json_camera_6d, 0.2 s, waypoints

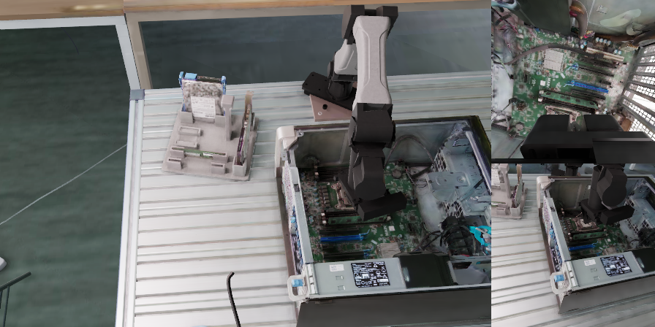R 232 73 1227, 6 70 71, -95 26 -17, 0. Camera 1119, 0 -59 -80
{"arm": {"position": [0.232, 0.073, 1.227], "rotation": [0.299, 0.664, -0.685, -0.952, 0.256, -0.168], "gripper": 0.000}}

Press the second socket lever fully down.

{"arm": {"position": [0.234, 0.072, 1.223], "rotation": [0.307, 0.655, -0.690, -0.949, 0.261, -0.175], "gripper": 0.026}}
